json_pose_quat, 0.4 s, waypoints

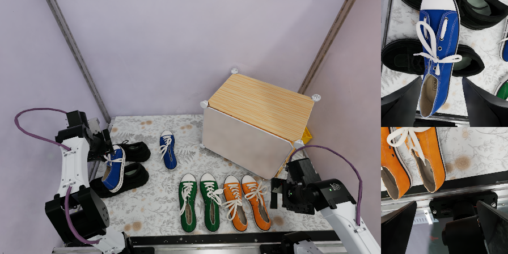R 130 -282 170, 33 -3 -94, -18 -98 -4, 86. L 345 415 212, 49 3 -87, 31 -94 15, 57. Camera -110 64 894, 66 -1 -75, -2 -100 0
{"right": {"position": [0.130, -0.282, 0.170], "rotation": [0.003, -0.981, 0.094, -0.167], "gripper": 0.086}, "left": {"position": [0.345, 0.415, 0.212], "rotation": [0.031, 0.952, 0.172, 0.249], "gripper": 0.057}}

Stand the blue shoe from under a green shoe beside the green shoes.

{"right": {"rotation": [0.006, -0.982, 0.092, -0.167], "gripper": 0.087}, "left": {"position": [0.374, 0.450, 0.177], "rotation": [0.100, 0.953, 0.168, 0.230], "gripper": 0.082}}
